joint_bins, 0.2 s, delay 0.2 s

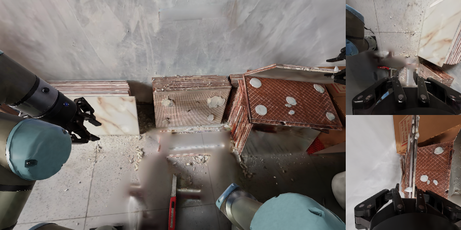R joints 39 -103 94 -111 -66 235, 503 -548 493, 60 -9 -80, -79 13 -61, 45. L joints 72 -112 102 -85 -108 72, 350 256 401, 0 -31 -95, 100 0 0, 46. Camera 128 49 869, 49 -7 -87, -8 -100 4

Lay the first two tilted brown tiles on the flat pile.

110 111 157 119 144 114 132 128 128 128 128 128 128 134
